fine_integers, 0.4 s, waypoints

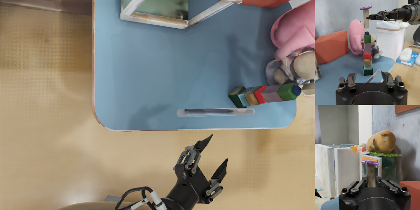R 548 -250 272, 43 90 -6, 90 -43 0, 16. L 400 -95 161, 66 -66 -34, -71 -71 0, 61. Camera 402 280 716, 11 -38 -92, 14 -91 39
54772,-25040,27227,-15820,-9930,-14957,1612,40046,-9458,16113,20935,-8729,14677,6140

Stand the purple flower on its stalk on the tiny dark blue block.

54952,-25176,26820,-15790,-9948,-14995,0,40053,-9452,16107,20915,-8732,14684,6244
